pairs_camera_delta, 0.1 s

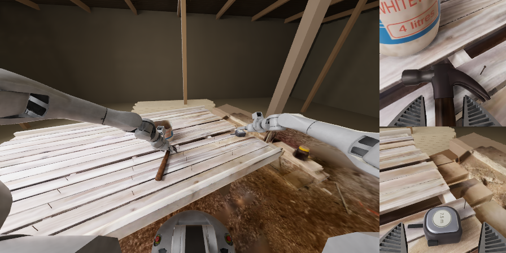R 463 21 888, 2 13 99, 100 1 -2, 106. L -159 173 767, 12 49 87, 99 2 -15, 55. Base. Camera 663, 0 -88 -48

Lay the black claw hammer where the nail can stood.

R: position x=+0 y=+0 z=+0 grip=+2 | L: position x=+0 y=-9 z=-8 rotation rx=+0.2 ry=+0.2 rz=+0.2 grip=+1 | base forward=+0 left=+0 turn_left=+0.0
